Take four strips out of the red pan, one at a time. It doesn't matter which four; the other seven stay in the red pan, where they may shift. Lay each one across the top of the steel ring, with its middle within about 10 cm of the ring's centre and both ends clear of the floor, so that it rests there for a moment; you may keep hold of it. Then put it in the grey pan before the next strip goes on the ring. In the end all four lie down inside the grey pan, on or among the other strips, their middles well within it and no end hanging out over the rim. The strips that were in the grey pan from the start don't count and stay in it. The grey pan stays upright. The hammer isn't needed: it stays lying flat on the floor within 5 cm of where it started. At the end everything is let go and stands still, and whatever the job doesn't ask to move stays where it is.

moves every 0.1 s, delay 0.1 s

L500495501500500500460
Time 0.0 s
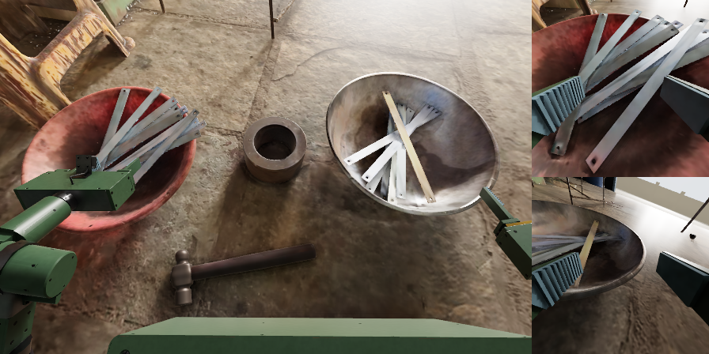C565 R616605296499537593595473512086e640601150 L414618315497561579600503502086e408615186

L500492500499500500460
L498487510495504501466
L497483519492507503486
L496479527490509504500
L496481529489509503500
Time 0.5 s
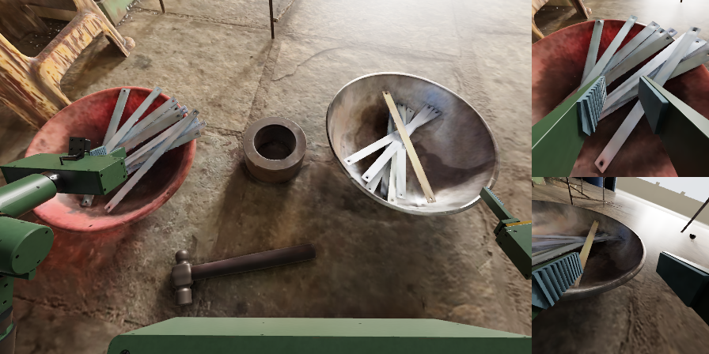C565 R616605296499537593595473512086e640601150 L414612320501568573600504494036e402613201

L495484524492507503500
L496488517494505502500
L497494513494505502500
L498495513494505502500
L498498512494505502500
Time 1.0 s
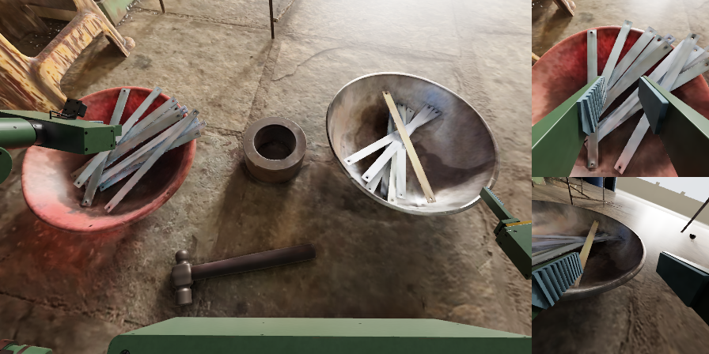C565 R616605296499537593595473512086e640601150 L413606330507578562598506482036e392605226

L497499513494505502500
L497502512493505502500
L498505512493505502500
L498507511492506502500
L497508511492506502500
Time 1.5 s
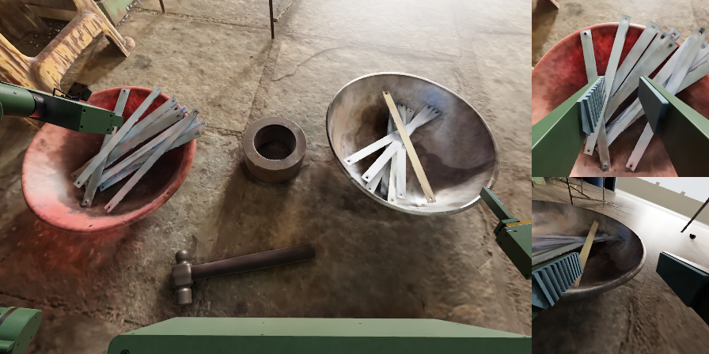C565 R616605296499537593595473512086e640601150 L412607337509586551596507471036e388598238

L497508511493505502500
L498508510493505502500
L498508509493505502500
L498507509494505501500
L498505506496503501500
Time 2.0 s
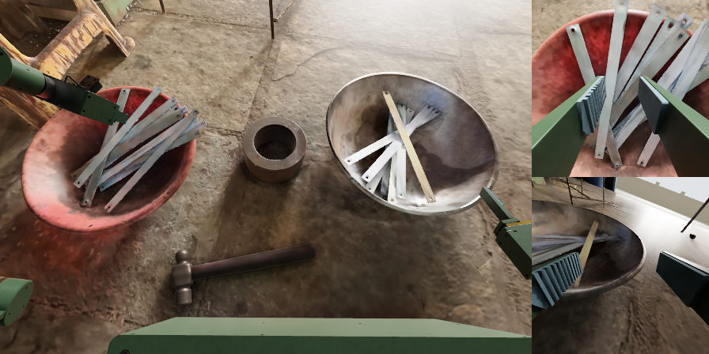C565 R616605296499537593595473512086e640601150 L411610342511592538592505461036e386591248

L498505505496503501500
L499506506495503501500
L498506507496503502500
L498504504498502501500
L499503503497502501500
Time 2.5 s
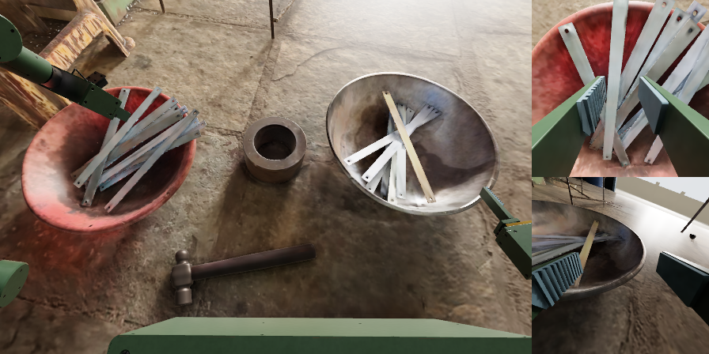C565 R616605296499537593595473512086e640601150 L410613345511594531590504456036e386587253

L499505503496502501500
L498504504497502501500
L498505504497502501500
L499504503498502501500
L499503502498502500500
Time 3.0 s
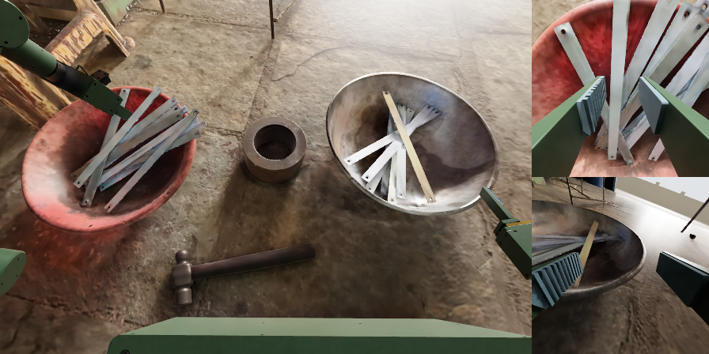C565 R616605296499537593595473512086e640601150 L409614347511596526588503452036e386584257

L499504502498502500500
L499504503498501501500
L498504502497501501500
L498503502497502501500
L499503503
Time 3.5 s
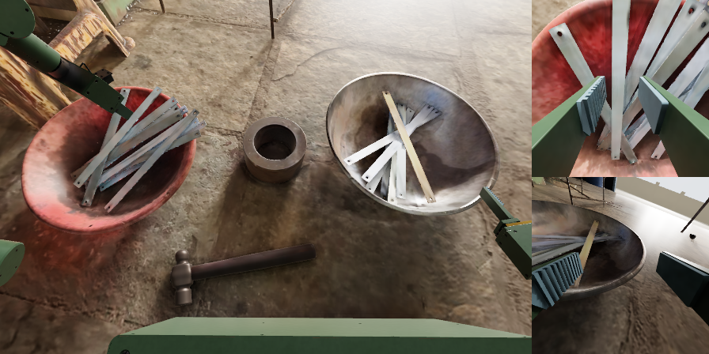C565 R616605296499537593595473512086e640601150 L409615349511597522586502450036e387581260

L499504502498501501500
L499504502
L499504503498502500500
L498504502497502501500
L498503502498501501500
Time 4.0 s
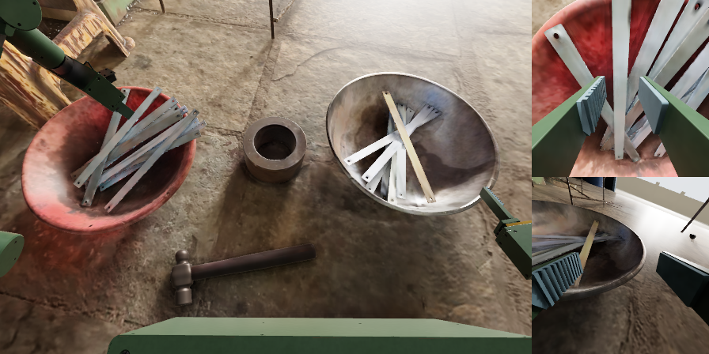C565 R616605296499537593595473512086e640601150 L409616350511598518585500447036e387579262

L499503502
L499503500
L499502499
L499502499
L499502499
L499502499
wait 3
L500504500499501500500
L500508500
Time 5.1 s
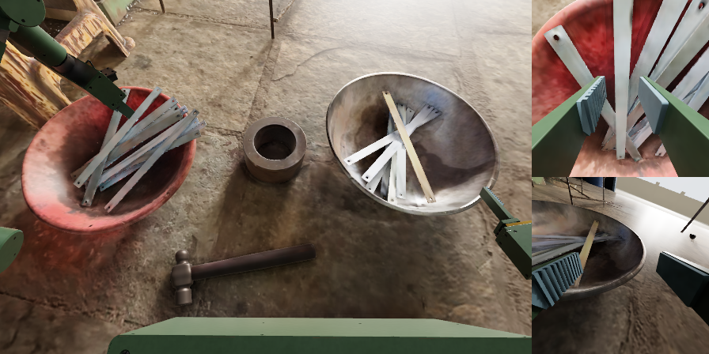C565 R616605296499537593595473512086e640601150 L409617351510598517584500446036e388577264

L500511500
L500513500
L500514499
L500513499500501500500
L500513499
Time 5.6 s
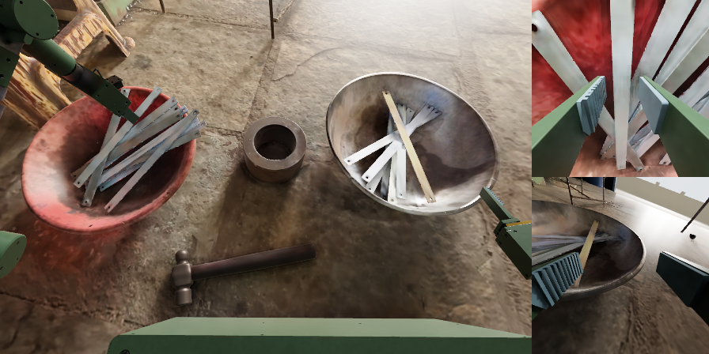C565 R616605296499537593595473512086e640601150 L409623351511598516584499445036e388579262

L500512500
L500508500
L500505500
L500503500500500500464
L500501500500500500464
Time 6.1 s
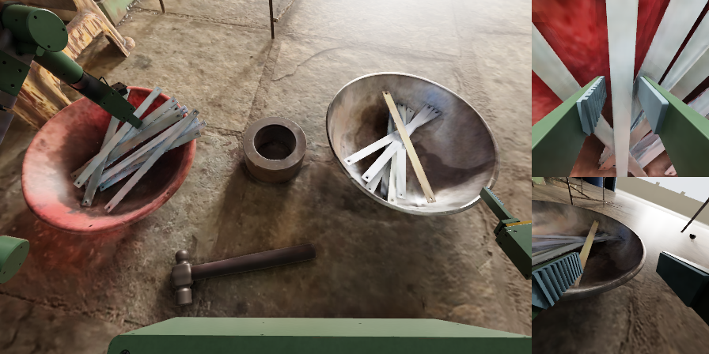C565 R616605296499537593595473512086e640601150 L409627351511598516583499445036e389580261

L500500500500500500479
L500500500500500500480
L500500500500500500480
L500496500
L500492500
L508488499
L516484498499498500490
L528479496499497500490
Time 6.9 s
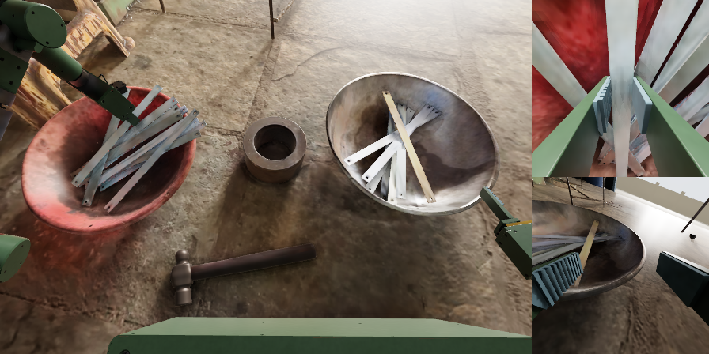C565 R616605296499537593595473512086e640601150 L411625350511598515583499445021e390580262

L536476495499497501490
L543473494499496501490
L545472493499496500490
L547471494499496500490
L545472494499495500490
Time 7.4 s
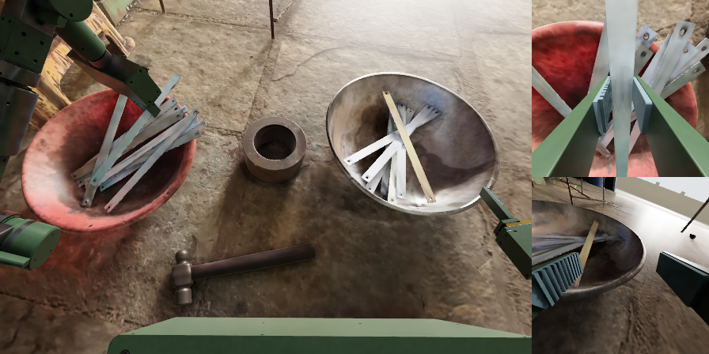C565 R616605296499537593595473512086e640601150 L431611347509599513587499451021e402579268

L544472494499496500490
L544472494499497500490
L536477495499497500490
L529481496500497500490
L520488497e506490508
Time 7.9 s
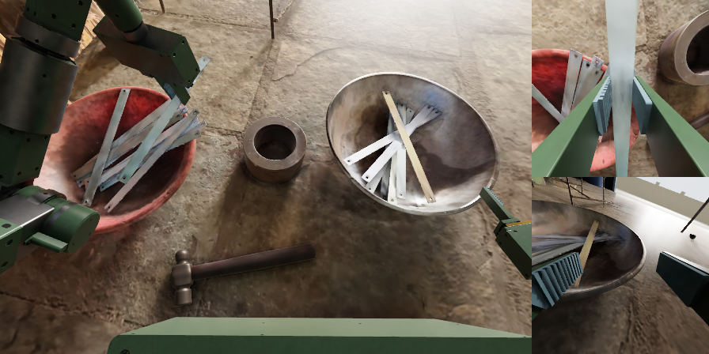C565 R616605296499537593595473512086e640601150 L453598344508599512591498458021e417574275

L512493498500499500490e498491506
L504496499
L501498500
hold
hold
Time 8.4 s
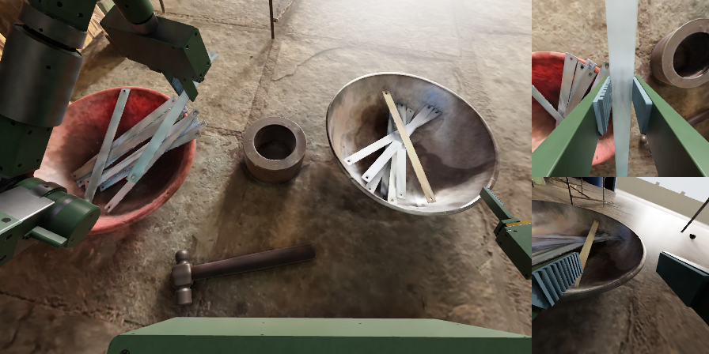C565 R616605296499537593595473512086e640601150 L457595343507599512591498459021e418572277

R499500503498501500460 L504502500499499501490
R497500506495501501460 L508505499499497501490
R495498509493501502469 L510506499499497500490
R495498511491502501489 L511507499499496500490e502499501
R494498513491502501500 L512507498499496500490e502498502
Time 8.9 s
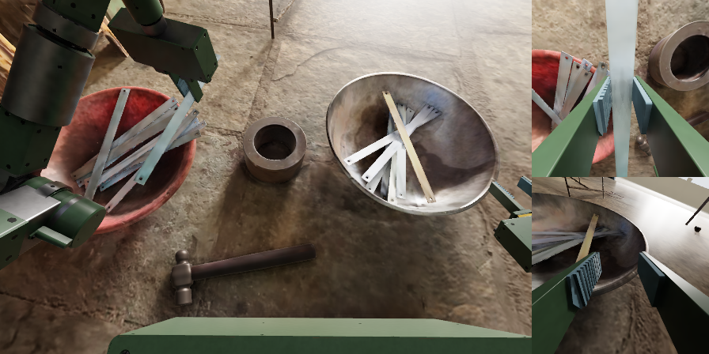C565 R616606298501545589596475512041e638605159 L460597343506599511593499463021e421572277

R494497513491502502500 L511507498499497500490
R494497512491503502500 L511507499498496501490
R494497513491503502500 L512507499498496501490
R494497513491502502500 L512507499499496500490
R494497513491502502500 L512507499499496500490e503499501
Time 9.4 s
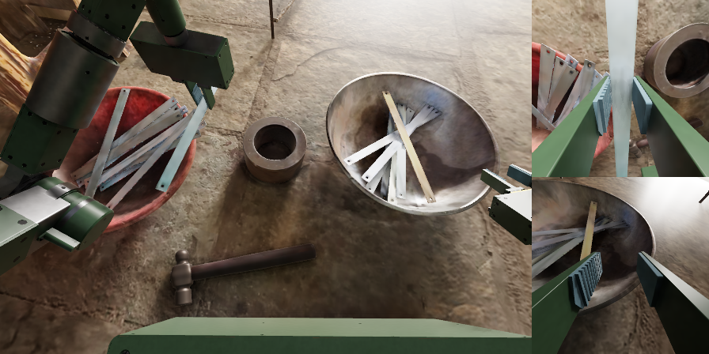C565 R613606303503559581597479512040e630613181 L465601342504600508595499470021e424572277

R493498513491502502500 L512507498499496500490e503498502
R493498513491502502500 L511507498499496500490
R494497513491502501500 L511507499499496501490
R494497513491502501500 L512507499499496501490
R493498512491502502500 L512507498499496500490
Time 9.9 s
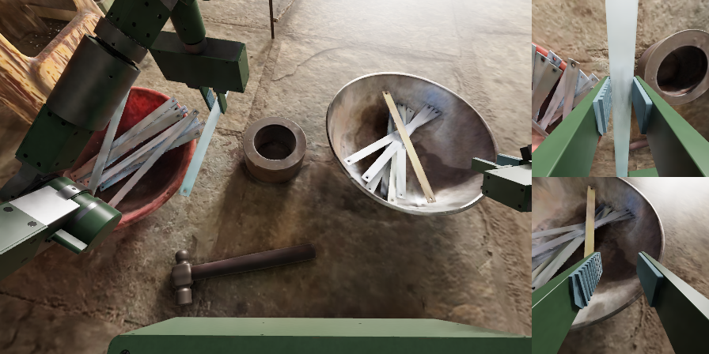C565 R610606309504573568598484511040e623615206 L472604342503600507597499477021e427571277

R493499512491502502500 L512507498499496500490
R493499512492502501500 L512507499499496500490
R493499512492502501500 L512507499499496500490e506497502
R492500512492502502500 L512507498498496500490e506497502
R492500512492502502500 L512507498498496501490
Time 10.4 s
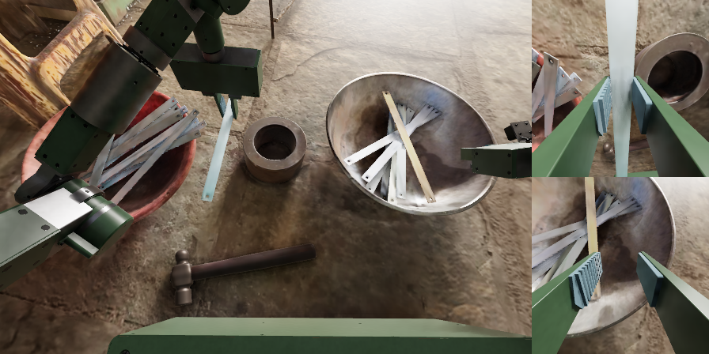C565 R607606316504584554599489510040e617610227 L478608341502600505599499486021e433571277

R492501511493502501500 L512507499499496501490
R492501511493502501500 L512507499499496500490
R492502510493501501500 L512506499499496500490
R492502510493501501500 L512506499499496500490
R491502510493502501500 L512507498499497500490
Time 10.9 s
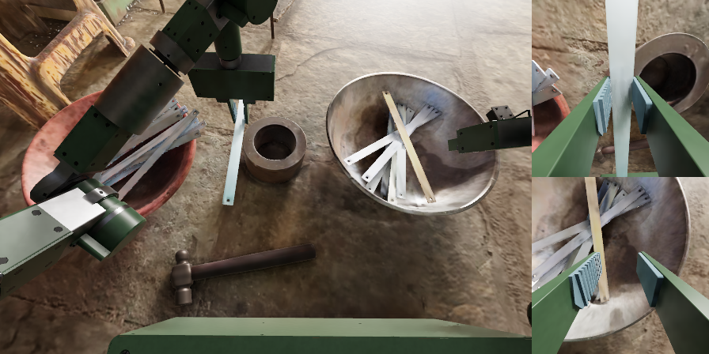C565 R603607321504591541599492508040e612605239 L484612340501600503600499494021e438571277

R491502510494502501500 L512507498499497500490
R491502509495501501500 L512507499499497500490
R492503509494501501500 L512507499499497501490e504495502
R491504509494501501500 L511507499e503495503
R491504509495501501500e486492511 L511506499
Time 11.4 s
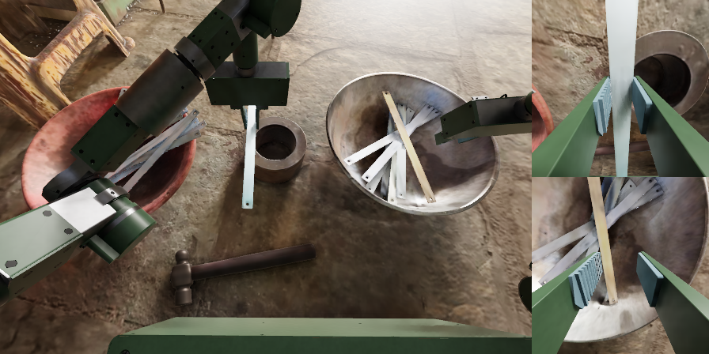C565 R598609326503595530600495506040e608600248 L490616340500600501600500499021e442569277

R491504509496501501500e486493509 L512507498
R491504508496501501500 L512507498
R491505508496501501500 L512507499
R492504507496501501500 L511506499
R494503504497501501500 L507504499e498496503
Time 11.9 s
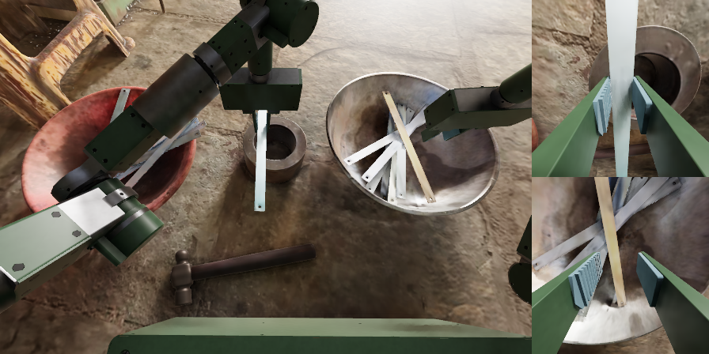C565 R594612329502598522600497504040e603597253 L496619339500600501600500499021e446568277

R495502504498501500500 L506504499e497495504
R495503505497501500500 L506504500
R494503506 L507504500
R497501503 L505502500
R497502502498500501500 L504503499
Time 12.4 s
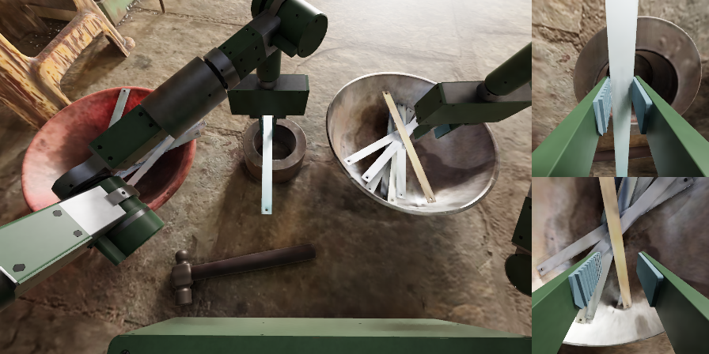C565 R591614332502598517600498503040e601594256 L500622339500600500600500499021e446567277

R496502504 L505504499
R496502504498500500500e491495504 L505504499e497495504
R496502503498501500500e490496503 L505503500e496494505
R496501502 L502502501
R497501503499500500500 L502502500
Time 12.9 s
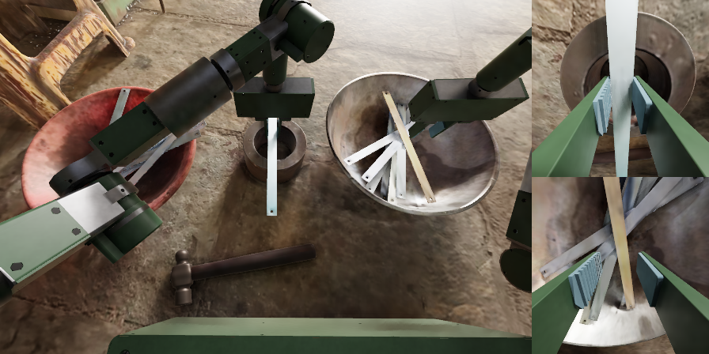C565 R589615333501599514600498502040e598592257 L502624338500600501600500499021e447566278

R497502503 L502502500
R497502503498500501500 L503503499
R498501502 L503503500
R498501503 L502502500e496496503
R497501503499501500500 L502502499e496495504
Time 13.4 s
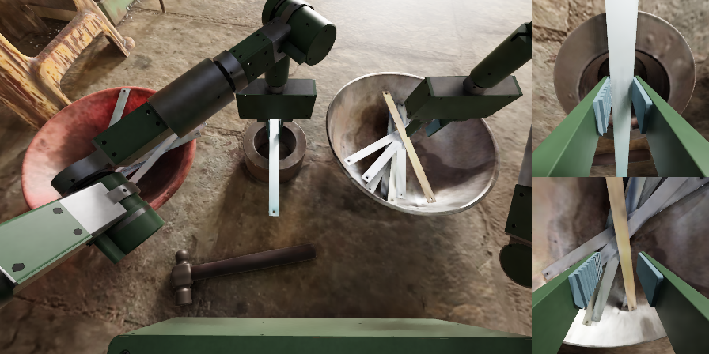C565 R588616335501599512600499502040e597591259 L504625338500600501600500499021e447565278

R498501502 L501502500
R498501502499500500500 L501502500
R497502502e492496502 L501501500
R497501502498500500500e491496502 L501502500
R496501502 L500502500
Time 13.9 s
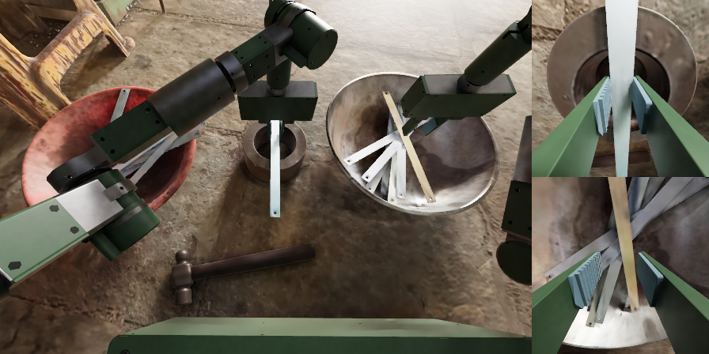C565 R587617336501600509600499501040e595590260 L504626338500600501600500499021e447565279

R497501503 L500502500
R498501501
hold
hold
hold
L500500500500499500516
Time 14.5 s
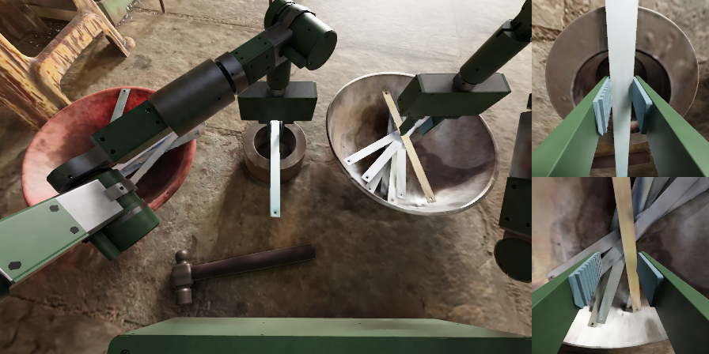C565 R586617336501600508600499501040e594589260 L504626338500600501600500499021e447565279

L500500500500499500516
L500500500500500500512
hold
hold
hold
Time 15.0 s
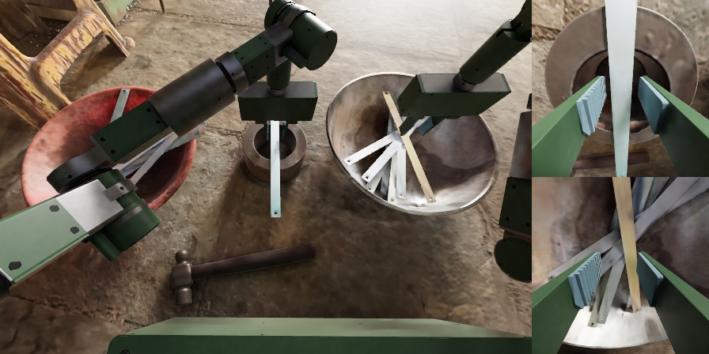C565 R586617336501600508600499501040e593589261 L504626338500600501600500500036e446564279

R496497500 L500497500
R491494500 L500494500
R482488499 L493488501
R475482498 L486483502
R469477498 L472478503501501499500
R465473498 L459473504502501500500
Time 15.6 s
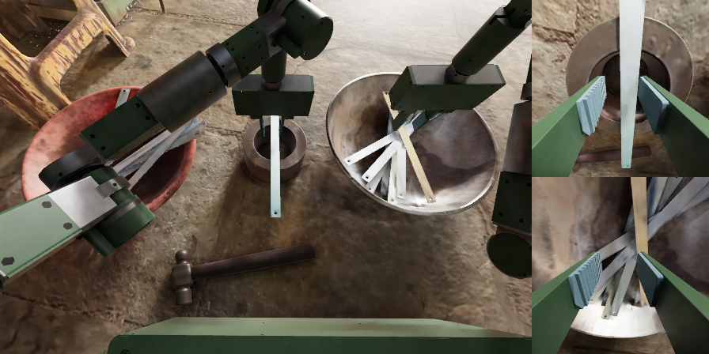C565 R577611336501600509600499501040e588585262 L500621338500600501600500499036e443564280

R462471498 L452473504502501500500
R462471498 L452472504
R461469497 L450471504502501500500
R461469497501500501500 L451471504
R461470498 L452472504502501500500
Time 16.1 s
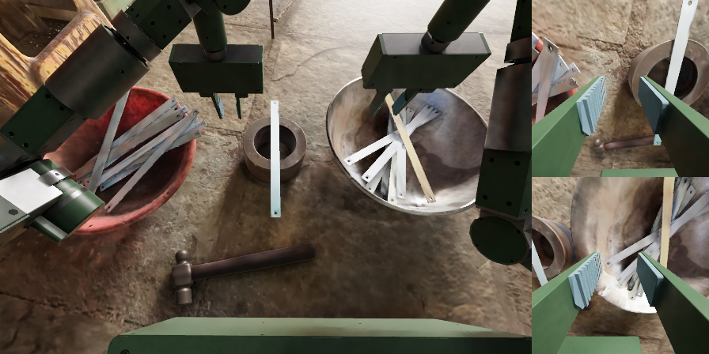C565 R558596335500600509600500501040e576576266 L476606340501600504600500498036e423565281

R462471498 L453472505
R468474498 L459476504502501500500
R473478498 L466479503
R480484498 L475485502
R486489499 L482490502501500500500
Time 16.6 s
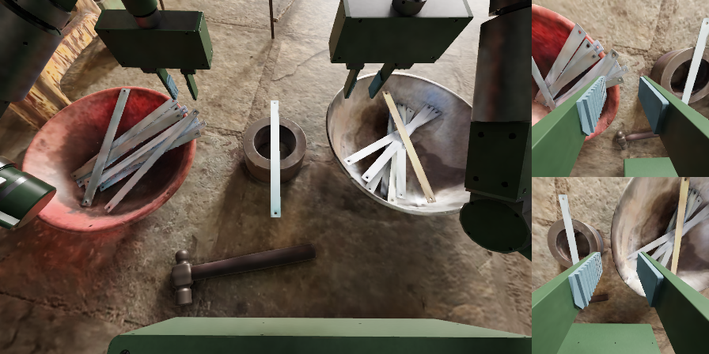C565 R541583334500600510600500501040e566565269 L455593342501600507600500496036e407561282

R489493499 L486493501
R489495499 L487495501e483491500
R490497500e501496503 L487497501501501500500e481491500
R490499500e503497504 L486498501
R492503499 L486502501
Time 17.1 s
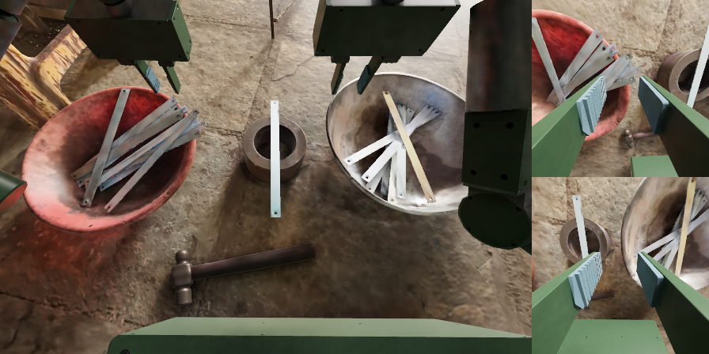C565 R535580333500600509600500501040e563561269 L447590343501600509600499495036e400558281

R492506499 L487504501501501500500
R492508499 L487506501
R492509499 L487508501
R492509499500501500500 L487508501501500500500e485499495
R493509500e504504500 L488507501e485499495
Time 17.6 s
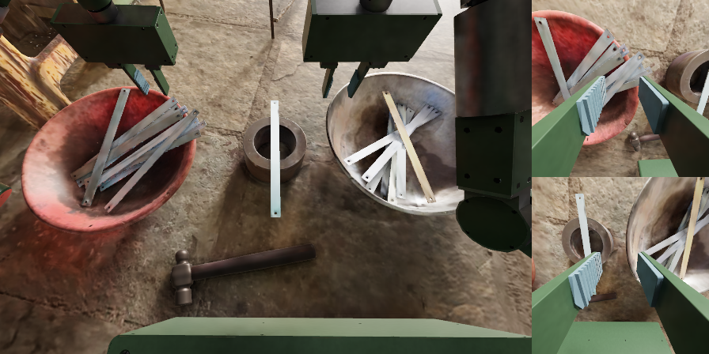C565 R531583333500600510600500501040e563562268 L441592343501599510600499494036e394559279

R493509499e505504501 L487507501501501500500
R494509500 L488507501
R493509500 L488507501
R493510499 L487507501501501500500
R493510499 L487508500
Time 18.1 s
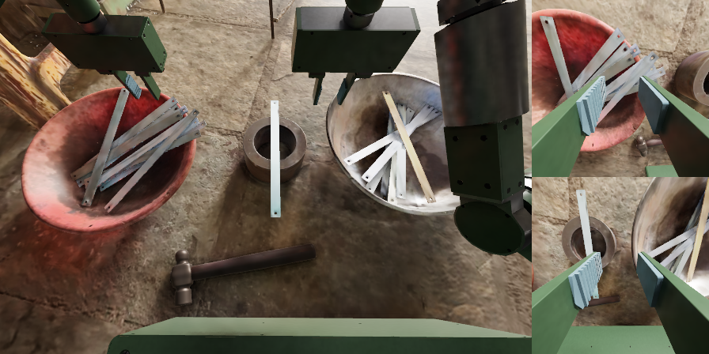C565 R528588333500600510600500500040e563563268 L434596344501599512600499492036e388560276

R493509499 L488508500
R493508499e504503501 L488507501
R492509499e506503502 L488507501501501500500
R493509499 L488507501
R493509500501500500500 L487508501
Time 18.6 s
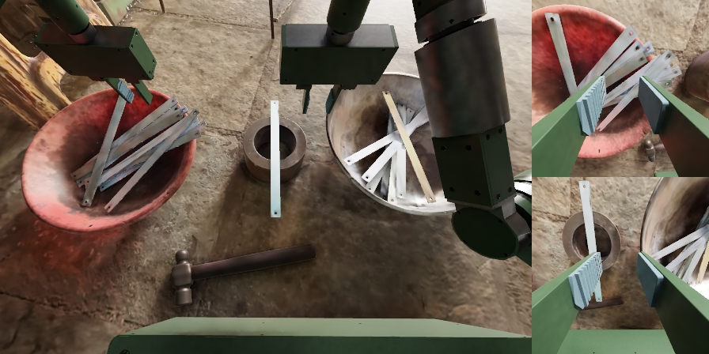C565 R523592332500600510600500500040e563565267 L428600344502599513600499491036e383561273

R492509499 L488507501501500500500
R493509499 L489507500
R493509499 L488508500501501500500
R493509499e504501502 L487507501
R493509499e505501503 L487507501
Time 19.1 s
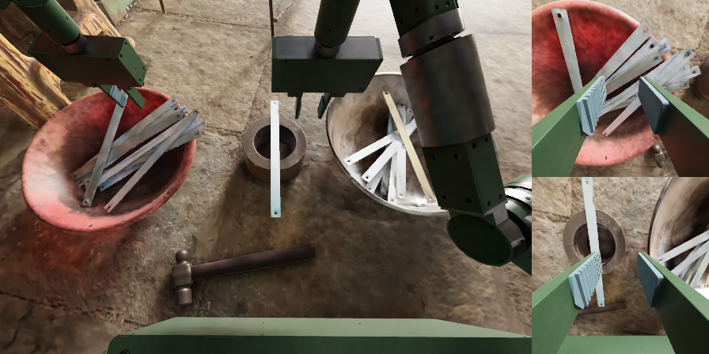C565 R519597332500599510600500500040e562566266 L422603345502599515599499490036e379563270

R494509500 L488507501501500500500
R493509500 L488507501
R493509499 L488507500501501500500
R493509499 L488507501
R493509499 L488508501
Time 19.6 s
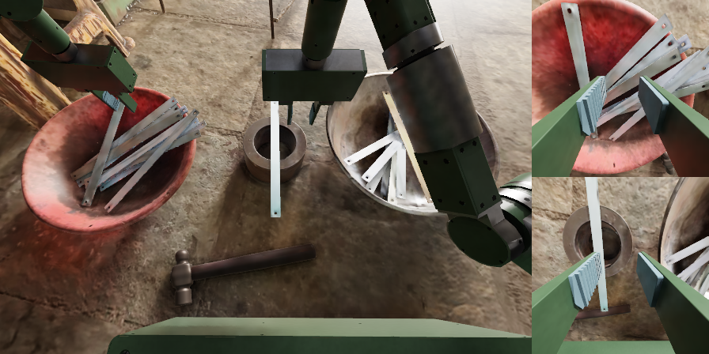C565 R516602332500599511600500500040e562566265 L416607345503599516599499488036e375564266

R492509499e503501502 L488507501501501500500
R493508499e504500503 L488507500
R494508499 L488507500
R493509500 L488507501501500500500
R493509500 L488507501e496506492
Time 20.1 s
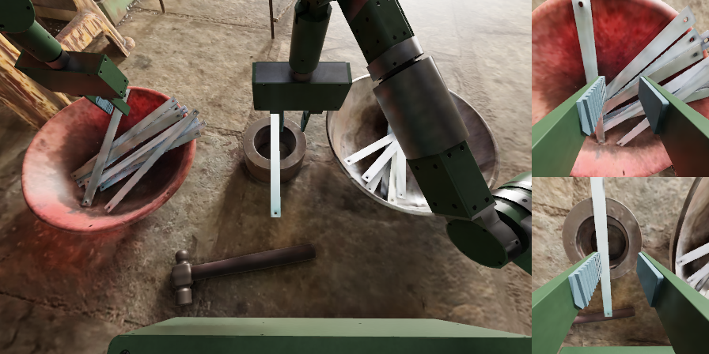C565 R512607331500599510600500500040e562567265 L410610346503598518599499487036e371565263

R493508499 L489507500501501500500e497506493
R495505499 L493505500
R496504499 L494505500
R496506500e504501502 L492504501
R495506500501500500500e504500503 L492504500
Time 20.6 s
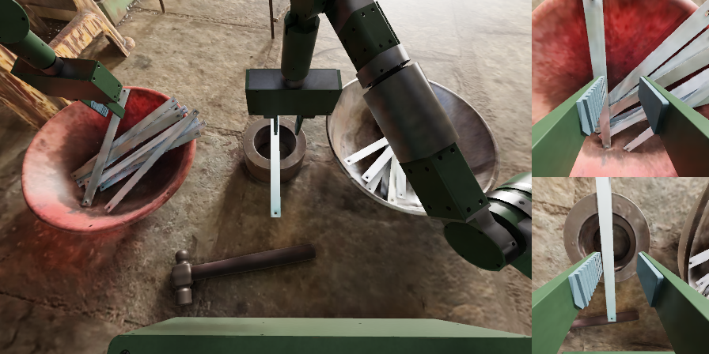C565 R509610331500599510600500500040e561567265 L405613346503598519599500487036e370567260

R495505500 L493504500501501500500
R497505500 L493505500
R497504499 L494504500
R497504500 L495503501
R498503500 L497502500
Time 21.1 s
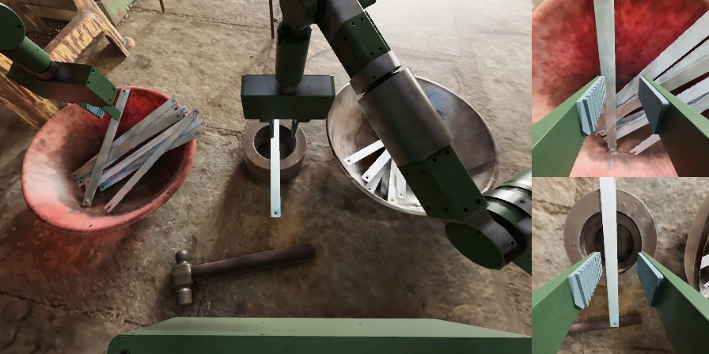C565 R508612331500599511600500500040e561567265 L402615346503598520599500486036e368567259

R498502499 L497502500
R498503499 L496502500
R497503500 L496502500
R498502500e503498504 L496502500
R498502500e504498504 L497502500
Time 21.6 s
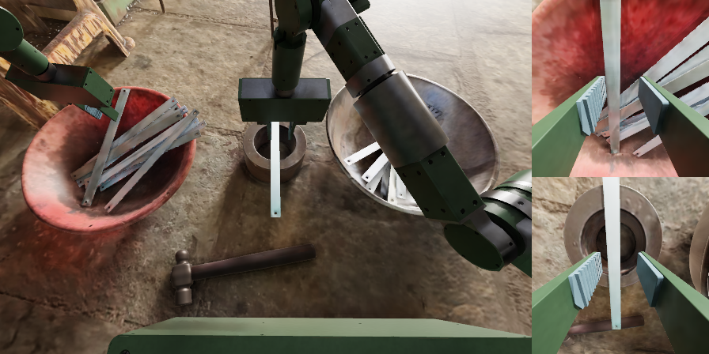C565 R506614330500599511600500500040e561567265 L400616347503598520599500486036e367567258

R498502500 L496502501501500500500
R499502500 L497502501
R498502500 L497502500
R498503500 L497502500
R498503500 L497502500
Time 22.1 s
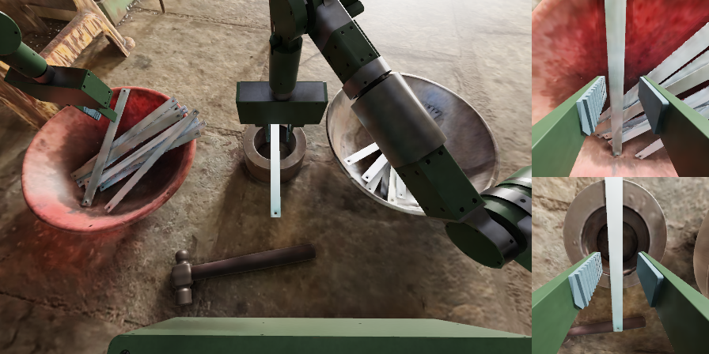C565 R505615330500599511600500500040e561566265 L398617347503598521599500486036e366567257

R498503500 L497502500
R498503500 L496502500500501500500
R498502500 L497502500
hold
hold
